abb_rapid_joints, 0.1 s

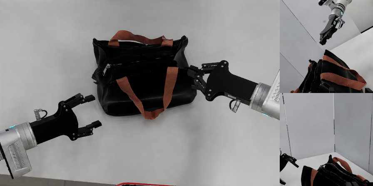R joints 16 124 -57 -80 -101 -91 98, 379 -63 227, 38 89 -25, 92 -39 -1, 4. L joints 8 -122 57 76 91 98 -39, 283 156 168, 49 -84 -25, -75 -25 -62, 59. Camera 104 30 1000, 27 2 -96, 9 -100 0
T_ROB_R: MoveAbsJ [16.1,124.2,-56.9,-79.7,-101.2,-91.0,98.1], vmax, fine, tool0;
T_ROB_R: g_MoveTo 4.1;
T_ROB_L: MoveAbsJ [7.7,-122.0,57.2,75.7,91.2,97.8,-38.5], vmax, fine, tool0;
T_ROB_L: g_MoveTo 59.2;

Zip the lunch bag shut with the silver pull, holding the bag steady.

T_ROB_R: MoveAbsJ [15.3,122.9,-60.3,-79.1,-99.2,-87.7,97.7], vmax, fine, tool0;
T_ROB_R: g_MoveTo 3.0;
T_ROB_L: MoveAbsJ [8.9,-122.7,57.0,77.8,91.3,96.9,-37.2], vmax, fine, tool0;
